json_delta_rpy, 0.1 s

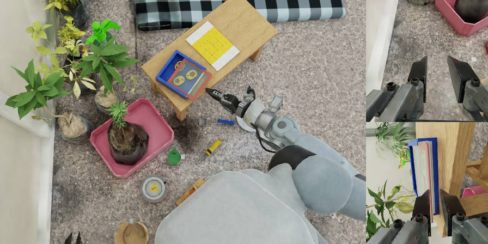R 353 -319 263, 93 23 -27, -26 -6 -96, 14. L 271 314 250, 58 -41 -71, -58 -82 0, 23. Camera 96 18 1436, 19 -16 -97, -65 -76 0

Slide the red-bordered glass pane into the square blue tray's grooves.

{"right": {"position": {"x": 1.5, "y": 0.0, "z": 2.3}, "rotation": {"roll": -0.5, "pitch": 1.5, "yaw": 0.1}, "grip": 0.14}}
